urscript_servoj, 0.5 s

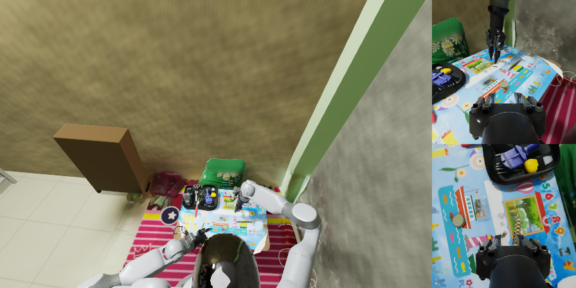R joints 34 65 -90 72 53 -41 -42, 565 -92 34, 4 17 -98, 98 -21 1, 34. L joints 61 -32 11 -123 -41 23 -3, 385 44 66, 56 -63 -54, -75 -67 -1, 43. Camera -43 26 1274, 70 4 -71, 9 -100 3
servoj([0.6000, 1.1329, -1.5784, 1.2487, 0.9310, -0.7230, -0.7401]) # right
rq_move(165) # right
servoj([1.0574, -0.5624, 0.1942, -2.1504, -0.7082, 0.3955, -0.0543]) # left
rq_move(143) # left

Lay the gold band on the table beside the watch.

servoj([0.6336, 1.1588, -1.6844, 1.1937, 1.1176, -0.6811, -0.6655]) # right
rq_move(166) # right
servoj([1.0517, -0.5596, 0.2025, -2.1510, -0.7138, 0.3928, -0.0587]) # left
rq_move(141) # left
